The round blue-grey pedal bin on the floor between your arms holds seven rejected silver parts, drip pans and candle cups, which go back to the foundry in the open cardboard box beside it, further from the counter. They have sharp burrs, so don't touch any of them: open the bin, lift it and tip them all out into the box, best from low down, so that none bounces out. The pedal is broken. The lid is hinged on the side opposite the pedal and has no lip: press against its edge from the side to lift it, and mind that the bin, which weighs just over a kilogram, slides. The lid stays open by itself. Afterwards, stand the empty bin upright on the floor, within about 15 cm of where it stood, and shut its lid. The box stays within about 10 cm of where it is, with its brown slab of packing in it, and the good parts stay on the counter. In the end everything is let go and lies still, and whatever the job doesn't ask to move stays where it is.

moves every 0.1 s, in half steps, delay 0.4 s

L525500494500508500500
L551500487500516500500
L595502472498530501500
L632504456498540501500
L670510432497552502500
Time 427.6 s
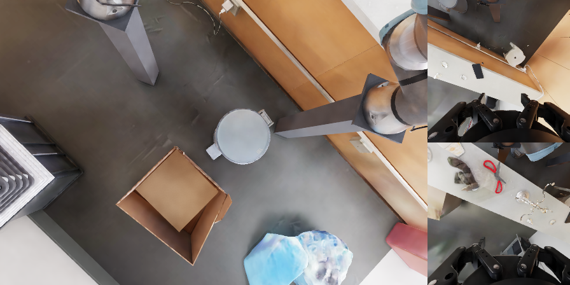C583 R687578361514588546406497534088 L465574445518587546406501535087

L693514413497562502500
L705522390497568502500
L707530374498572504500
L700542355498572504500
L692552343498572504500
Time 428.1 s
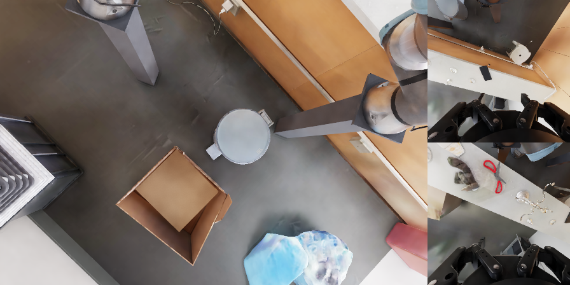C583 R687578361514588546406497534088 L480574440525588542413501549087

L679564330498572504500
L669572320498570504500
L653584311498570504500
L641592307498568504500
L626602302498566504500
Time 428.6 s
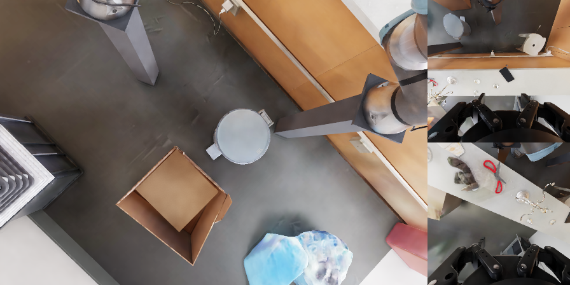C583 R687578361514588546406497534088 L511579422536589529437501577087

L613610298499566503500
L600620297500564504500
L589626294500562504500
L577634294500560504500
L568638295500558504500
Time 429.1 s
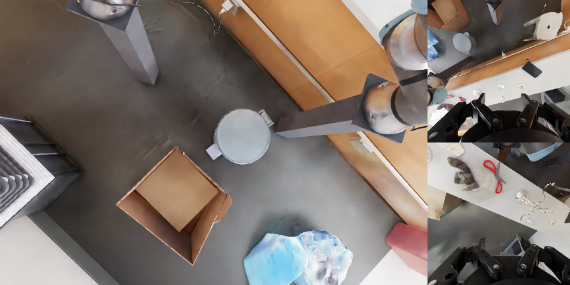C583 R687578361514588546406497534088 L532590397542590515465501594087

L555644296499556503500
L546648297499554503500
L536654299499552503500
L529656301501552502500
L520660301502550503500
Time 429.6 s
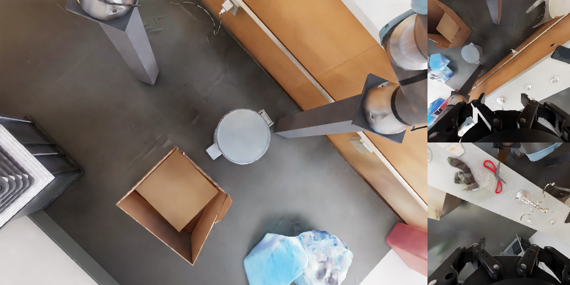C583 R687578361514588546406497534088 L548611363543590500500500600087

L514662303502548503500
L505666306502546503500
L499668308501546502500
L491670310501544502500
L486672311501544502500
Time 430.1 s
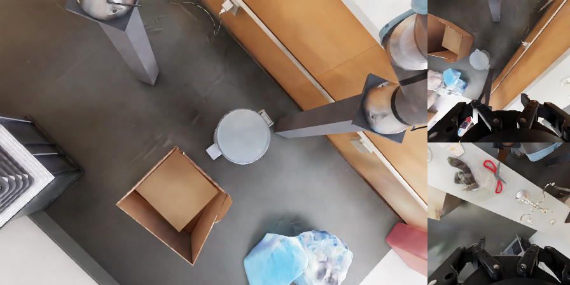C583 R687578361514588546406497534088 L554634333540591489527500596087

L478674313501542502500
L475674315501540502500
L469676317501540502500
L464676320501538502500
L459678320501538502500
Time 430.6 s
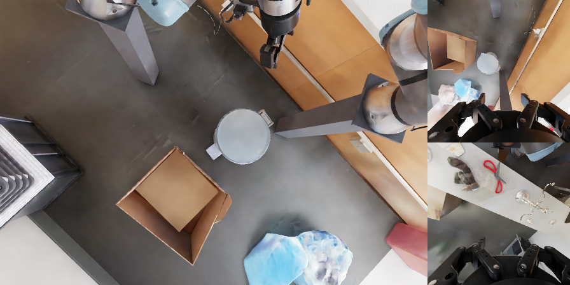C583 R687578361514588546406497534088 L555659304535592481549500587087

L453678322501536502500
L448678325501536502500
L445678327501534502500
L445666343501532502500
L446652357501528502500
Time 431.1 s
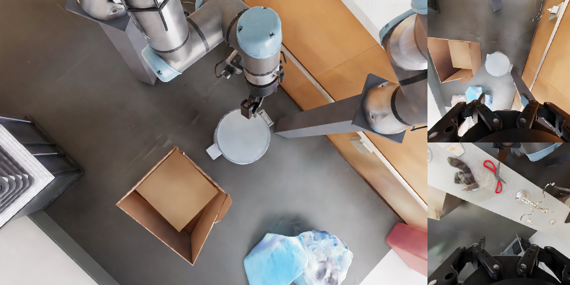C583 R687578361514588546406497534088 L550685277530592475565500576087

L454624385501524502500
L462600408503518501500
L472568440500512500500
L482542464500508500500
L490522480
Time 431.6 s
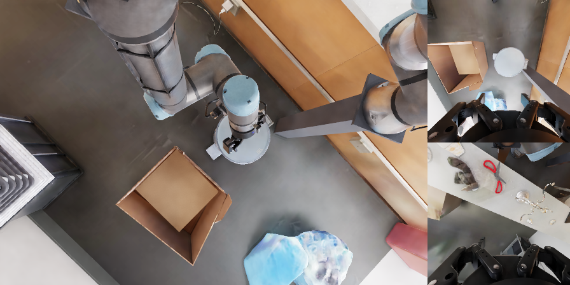C583 R687578361514588546406497534088 L544708254524592471576500564087

L495512489
L497506495
L498504497
hold
hold
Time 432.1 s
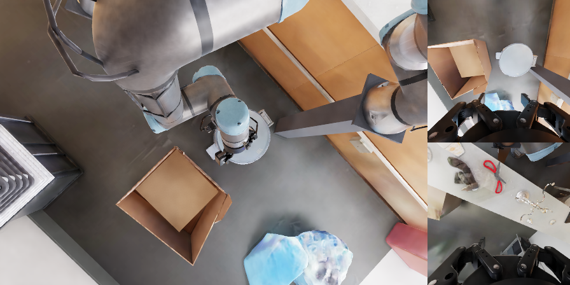C583 R687578361514588546406497534088 L539720243522593469581500558087

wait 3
L505524504509498499500
L507550507515498498500
L513596513528494497500
L518634517537494496500
L523672521549492496500
L526698526555490494500
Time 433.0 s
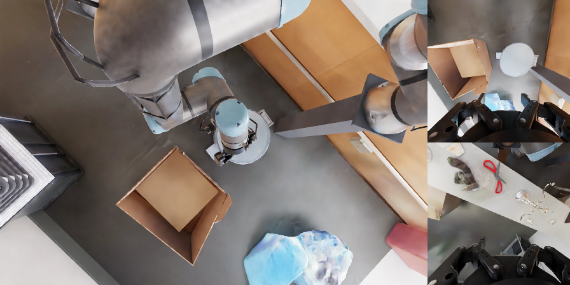C583 R687578361514588546406497534088 L539721242522593469582500558087

L527716528560490494500
L527726528560490494500
L523730526552492493500
L519732523546492495500
L512718516533494496500
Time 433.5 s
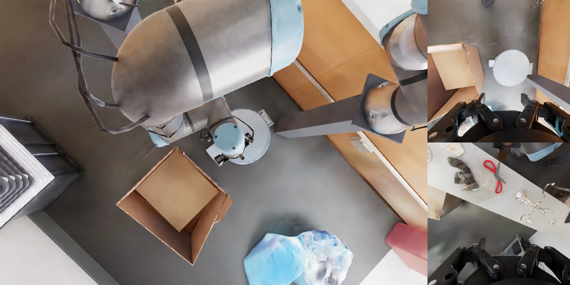C583 R687578361514588546406497534088 L542742245524596490579486559087

L506704510522496498500
L501668506513498499500
L499636506506500499500
L498590504
L499556503
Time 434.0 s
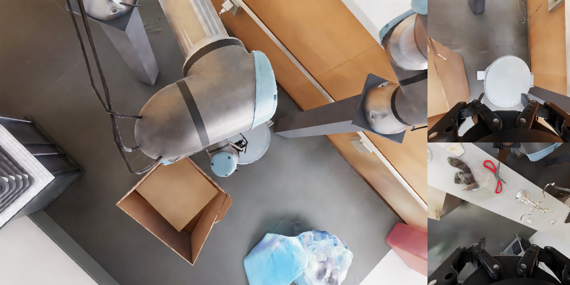C583 R687578361514588546406497534088 L545776248527595516576469557087

L499530503
L501514502
L501506502
hold
hold
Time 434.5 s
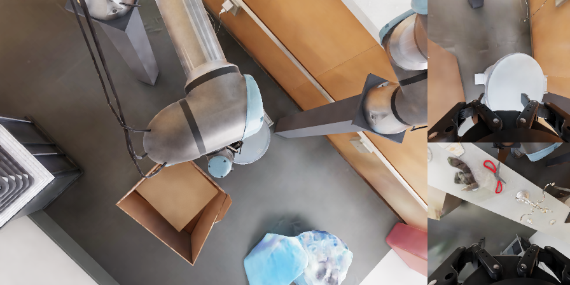C583 R687578361514588546406497534088 L545795248527594520576466556087

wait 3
L502516499
L503534501
L506550501
L509560506
L511550507
L514536510
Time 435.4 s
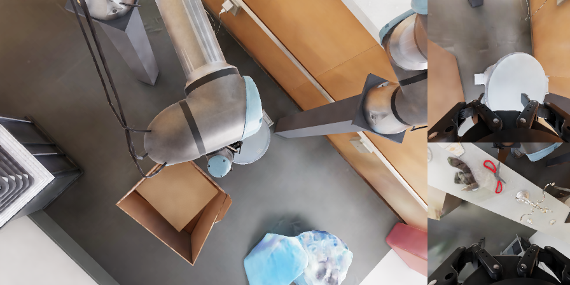C583 R687578361514588546406497534088 L545797248528594520576466556087

L514518510
L516502511
L517492513
L517484513
L517474513
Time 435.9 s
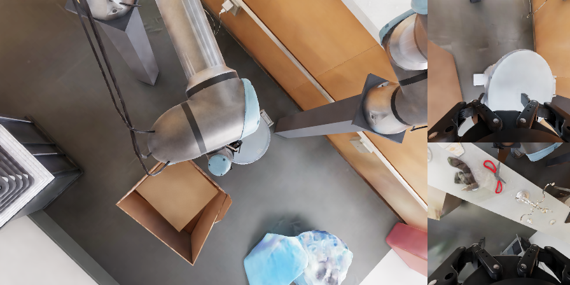C583 R687578361514588546406497534088 L546804249528594520576466556087

L517464508
L516456507
L516452507
L502458496
L487468487
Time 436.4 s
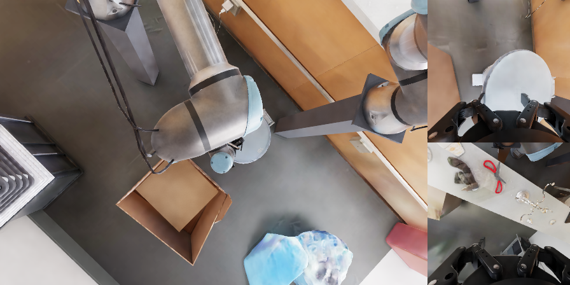C583 R687578361514588546406497534088 L548803251527594520576466556087

L486478485
L486486485
L491492489
L496494493
L497496495
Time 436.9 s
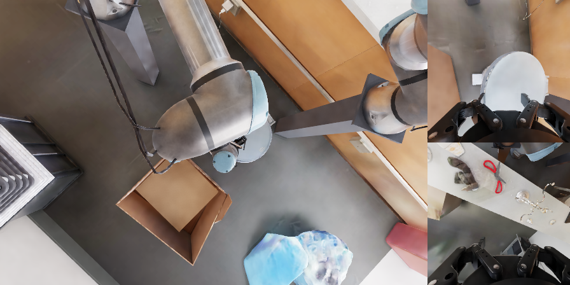C583 R687578361514588546406497534088 L549798252528594520576466556087

hold
hold
hold
hold
hold
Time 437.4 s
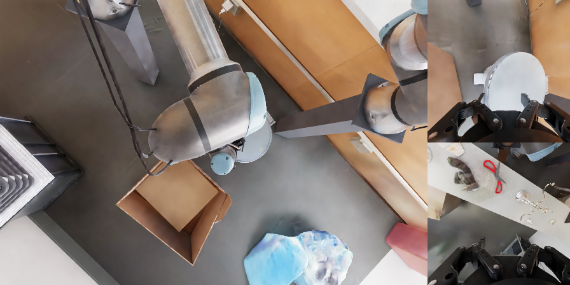C583 R687578361514588546406497534088 L548796251528594520576466556087

L504518502
L505534504
L506544506
L503550508
L506538510
L509524511
L517510516
L523500521
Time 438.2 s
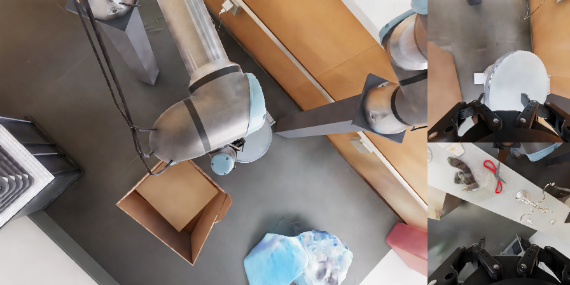C583 R687578361514588546406497534088 L548799250528594520576466556087

L522482520
L519466519
L519434516
L521410515
L533380522
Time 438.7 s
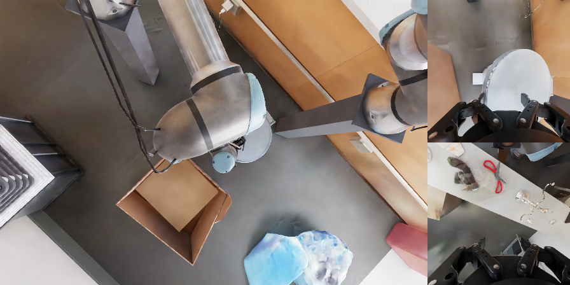C583 R687578361514588546406497534088 L550802252528594520576466556087

L542358530
L558344544
L569336554
L585340565
L596346575
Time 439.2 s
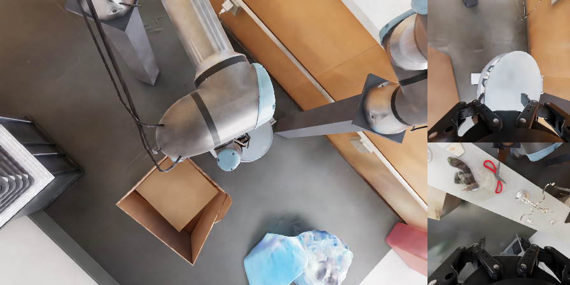C583 R687578361514588546406497534088 L553792254527594520576466556087

L609360585
L619370593
L629388599
L635400604
L630420600
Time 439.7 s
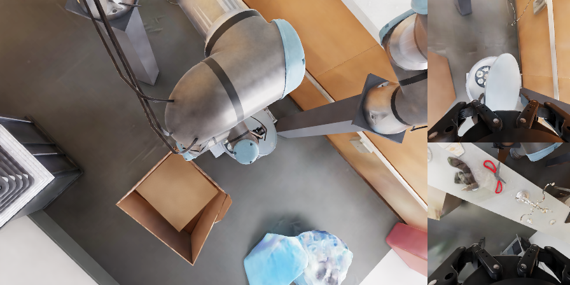C583 R687578361514588546406497534088 L564768262527594520576466556087

L623436596
L605452578
L588466566
L551470525498488501500
L520470487496476500500
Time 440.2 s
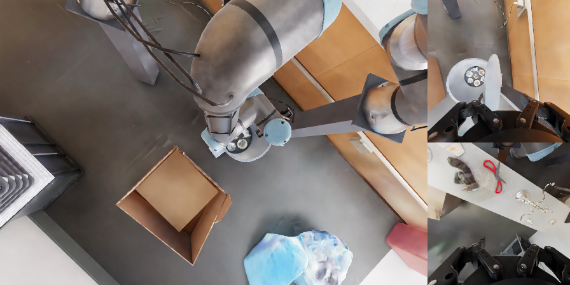C583 R687578361514588546406497534088 L581753275527594520576466556087

L487462437491454501500
L466454399489434502500
L453468371485418502465
L449482357483406503465
L455514356480398503465
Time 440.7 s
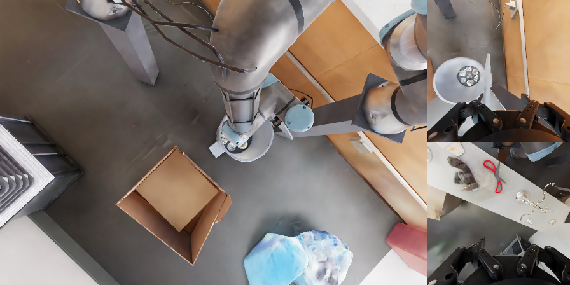C583 R687578361514588546406497534088 L594746284527594520575466557087

L461542357480394503490
L469578366480392503474
L476604374482392504488
L484634383482392504500
L487656392482390504500
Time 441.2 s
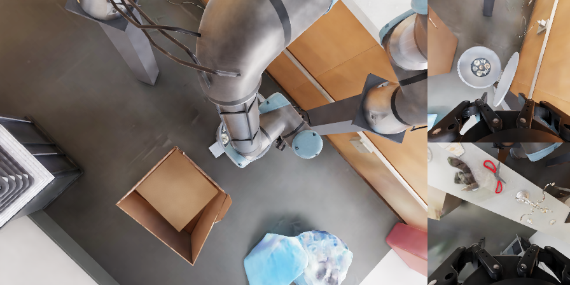C583 R687578361514588546406497534088 L588742265516596521542474587071

L493686413482396504500
L497708431482400504500
L499714456483414503500
L504710476487426501500
L504680491489444502500
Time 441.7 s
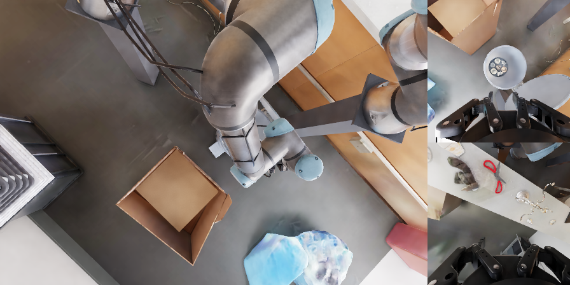C583 R687578361514588546406497534088 L586758246504599517489484598052

L502648499492458503500
L501602502496472500500
L499564503498484501500
L499536503498492501500
L498520504
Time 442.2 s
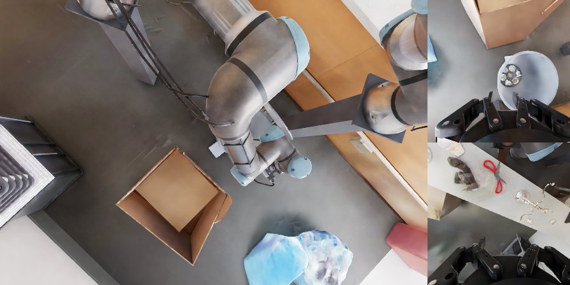C583 R687578361514588546406497534088 L586787239497600508449491585052

L498512504
L498508504
L499506503
L499504503
hold
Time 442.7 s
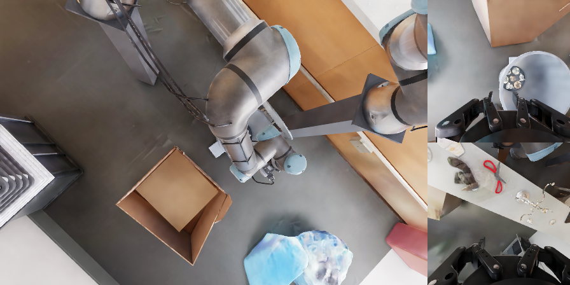C583 R687578361514588546406497534088 L586797239496600506441492581052

hold
hold
hold
L501518502
L501540502
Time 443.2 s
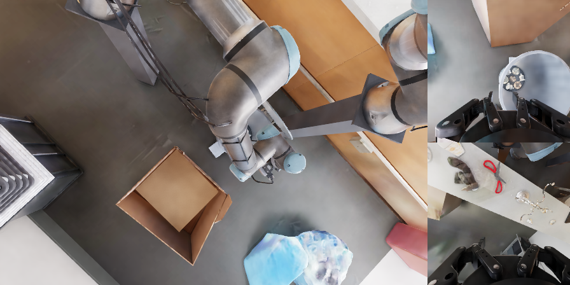C583 R687578361514588546406497534088 L586798239495600506441492580052

L500572504
L500596507
L498612508502500499488
L496620509502500499488
L495608508502500499474
L495594508500500500474
L496566505500500500460
L497542502500500500460
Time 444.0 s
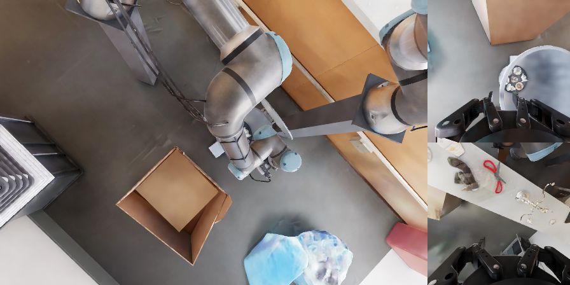C583 R687578361514588546406497534088 L586809240495600506441492580052

L498522501500500500467
L498512501500500500473
L498506501500500500482
L498502501501500502491
L497502502501500502491
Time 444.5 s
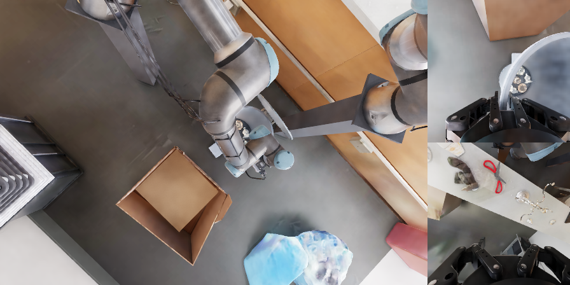C583 R687578361514588546406497534088 L586821241496600506441492580021

L497502502501500502491
L497502502
L497502502
L497502502
L496502505
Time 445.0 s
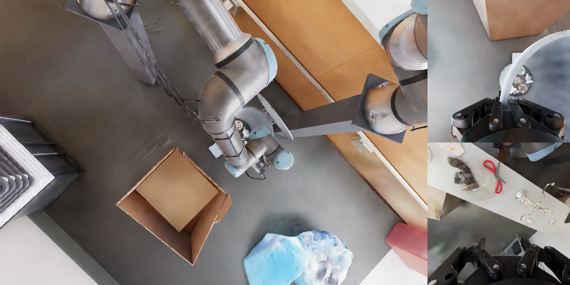C583 R687578361514588546406497534088 L586822240496600506441493580009

L496500505
L496500505
L496500505
L496500505
L498500504
L498500504
L498500504
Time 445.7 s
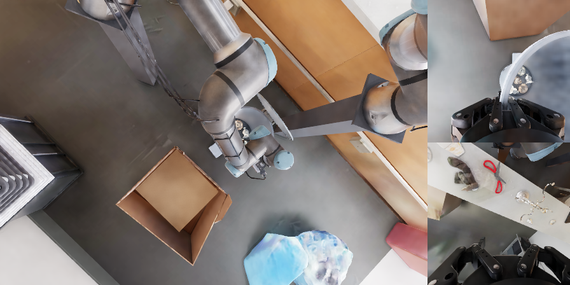C583 R687578361514588546406497534088 L586822240496600506441493580009

L497500502
L496486505
L493472507
L493438507
L496406505
L505358497
L509326495498500497490
L507298496495502496490
L505278497494504494490
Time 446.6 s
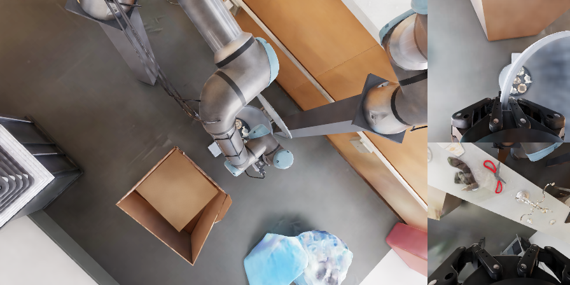C583 R687578361514588546406497534088 L584821242495600507441491580009

L505266497491504494490
L502260496490506492490
L501258494486506490490
L497256492484506489490
L493256485480506487490
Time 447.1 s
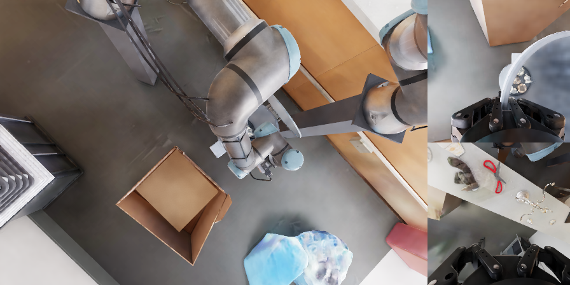C583 R687578361514588546406497534088 L585796242496600506442493581009

L490256480476506484490
L485256472472506482490
L481258465470508481490
L472260454465506477490
L466264446461506475490
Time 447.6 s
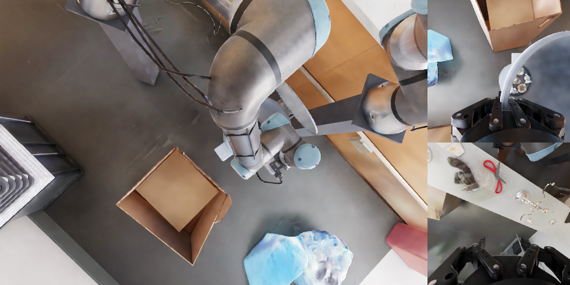C583 R687578361514588546406497534088 L585761241501600499444501583009

L455270431456504471490
L445276419452502468490
L432288401447500467490
L419300388442500463490
L404324369438498461491
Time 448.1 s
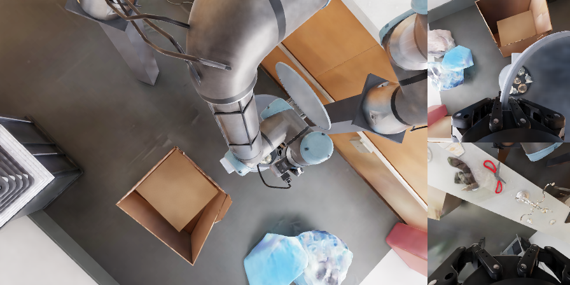C583 R687578361514588546406497534088 L582730236509598485447518583009

L391344354434496458491
L376378342434492458491
L365404332434490458491
L359442329437490459491
L351476329441488461491
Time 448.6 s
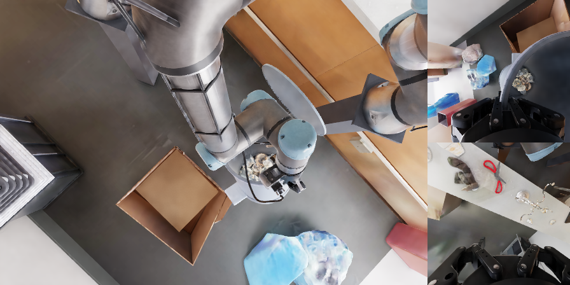C583 R687578361514588546406497534088 L573700222525588460453547575009

L349506332445488464491
L349528337448488466491
L354550348455488469491
L360566358459490471491
L369580372464490475491
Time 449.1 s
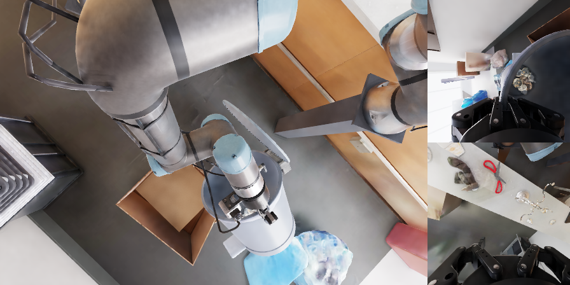C583 R687578361514588546406497534088 L552686194546561436466579550008

L378588383468490480491
L387594394472492482491
L395596403475492483491
L404598414478492483491
L411600421481494484491
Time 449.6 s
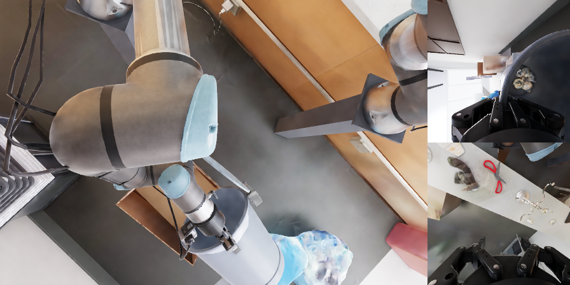C583 R687578361514588546406497534088 L531695171558537427478593530008

L423594440477494481491
L432588455476496480491
L438564487472498477491
L443544514469498477491
L447526533471498476491
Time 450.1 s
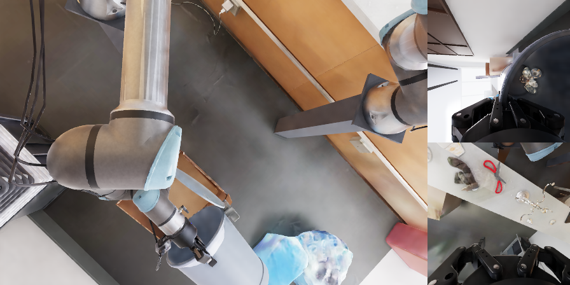C583 R687578361514588546406497534088 L516711156564522426486597517009

L452516544471500476491
L456506546473500479491
L457502545476500480491
L460492541478500483491
L463486539479500485491
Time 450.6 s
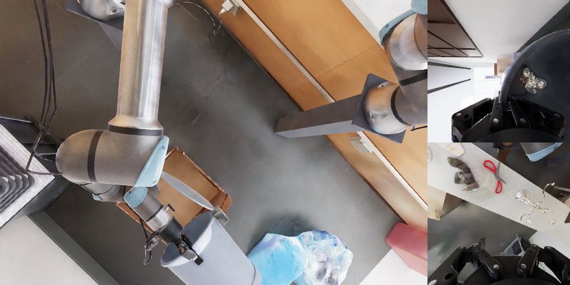C583 R687578361514588546406497534088 L507722154566505425497600504009

L464478537482500486491
L466474535482500486491
L467468534482500486491
L467462534482500486491
L469458533483500487491
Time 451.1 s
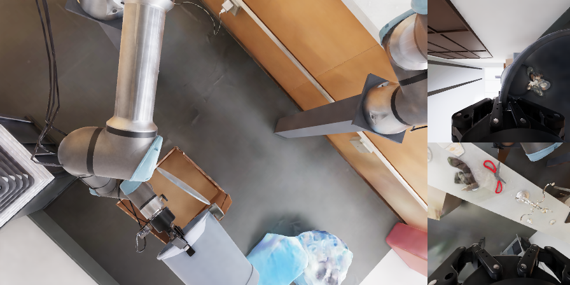C583 R687578361514588546406497534088 L501722161566489426508599492009

L468454532483500487491
L468454532483500487491
L468454532484500486491
L468454532484500486491
L469452529484500486491
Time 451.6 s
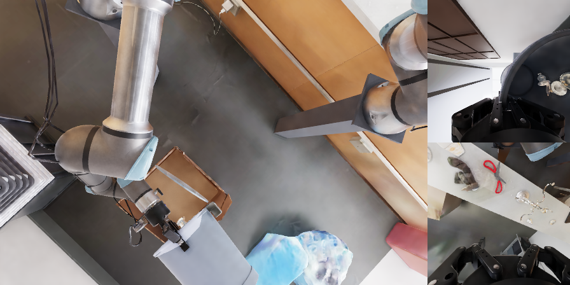C583 R687578361514588546406497534088 L496719166565478427515597483009

L476460522486500490491
L482468513491500494491
L489478505493500497491
L491484501
L494486499
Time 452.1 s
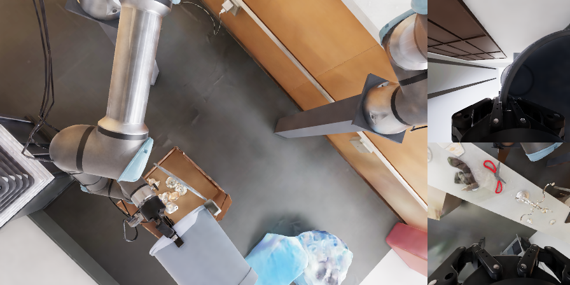C583 R687578361514588546406497534088 L492713171563468429522595476009

L496488498
L496488498
L498492497
L499496498
hold
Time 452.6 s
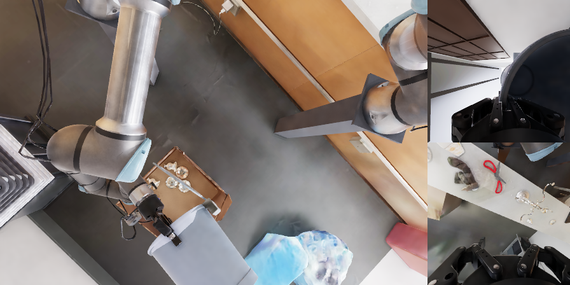C583 R687578361514588546406497534088 L490711173562464430524593474009

hold
hold
hold
L516520483508502505491
L529538468515502509491
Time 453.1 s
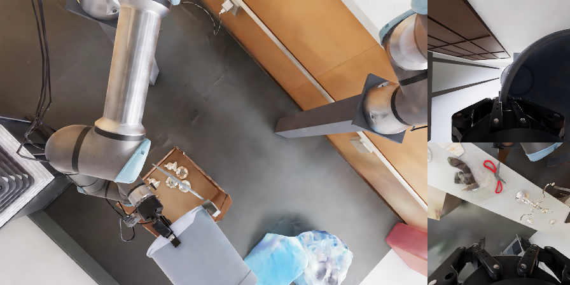C583 R687578361514588546406497534088 L490710173562464431524593473009

L555564440527502521491
L574586421538500531491
L595574399549500540491
L610556385557498550491
L615498412558500551491
L613452444558500551491
